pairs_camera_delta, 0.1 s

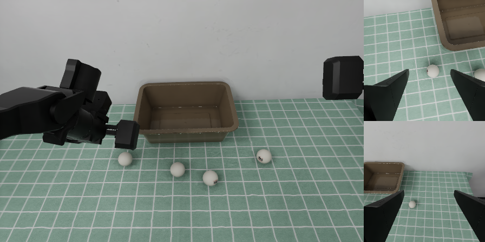R 305 -72 405, -2 -10 99, 100 -4 2, 86. L -182 42 566, 10 25 96, 99 10 -13, 71. Camera 559, -3 -69 -73

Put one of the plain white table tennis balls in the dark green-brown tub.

R: position x=+0 y=+0 z=+0 | L: position x=+17 y=+21 z=+33 rotation rx=-0.1 ry=-0.1 rz=-0.3 grip=-1
